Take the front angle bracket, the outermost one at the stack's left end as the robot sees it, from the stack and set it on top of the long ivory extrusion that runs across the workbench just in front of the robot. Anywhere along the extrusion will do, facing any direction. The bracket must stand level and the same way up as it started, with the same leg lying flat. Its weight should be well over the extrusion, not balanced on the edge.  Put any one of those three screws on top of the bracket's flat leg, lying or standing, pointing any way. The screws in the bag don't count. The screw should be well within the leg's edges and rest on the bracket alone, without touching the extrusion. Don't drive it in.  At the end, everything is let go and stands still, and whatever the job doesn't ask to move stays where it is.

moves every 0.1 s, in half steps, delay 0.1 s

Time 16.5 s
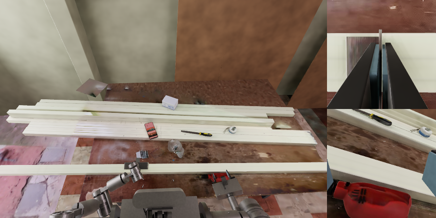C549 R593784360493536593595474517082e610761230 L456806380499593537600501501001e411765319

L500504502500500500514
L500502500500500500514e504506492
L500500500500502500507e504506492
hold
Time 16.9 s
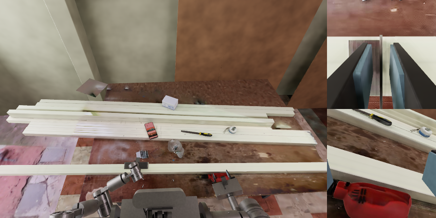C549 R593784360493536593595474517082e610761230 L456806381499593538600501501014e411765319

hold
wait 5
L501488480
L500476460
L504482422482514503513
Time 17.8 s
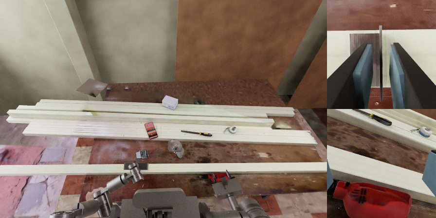C549 R593784360493536593595474517082e610761230 L456804376499593537600501500014e413766317

L505490388466526508513e531506483
L523516391458534506507e537506482
L541542396452538502500
L532538427470524503500
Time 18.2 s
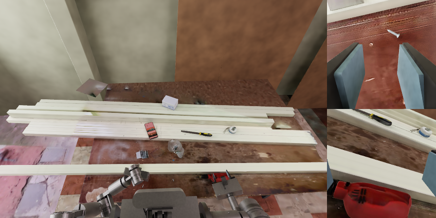C549 R593784360493536593595474517082e610761230 L460807352500600506597501475030e418767314

L524530457488510501500
L511516479494504500500
L502504494
hold
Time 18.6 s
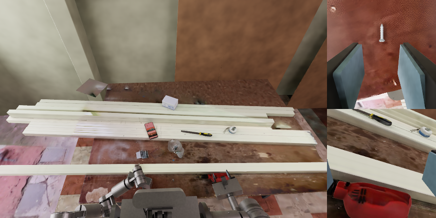C549 R593784360493536593595474517082e610761230 L463811346500600500595500470030e420768313

hold
L504510510
L507522520
L505530518500498500494
L503532512500498500494
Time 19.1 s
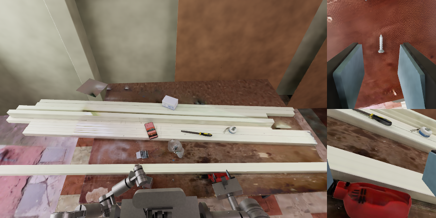C549 R593784360493536593595474517082e610761230 L464815349500600500596500471026e420768313

L502524506
L500518502
L500512502
L500508500
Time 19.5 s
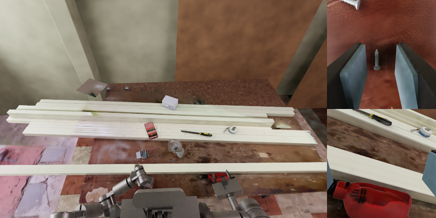C549 R593784360493536593595474517082e610761230 L465819350500600500596500471024e420768313

L500504500
hold
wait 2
L496502500
L492506500
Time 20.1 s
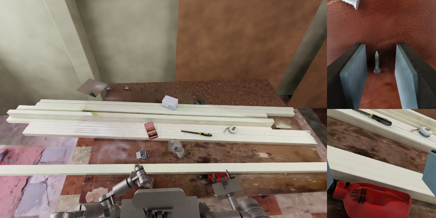C549 R593784360493536593595474517082e610761230 L465820350500600500596500471024e419768313

L494504500
hold
hold
hold
L500500500500500500476
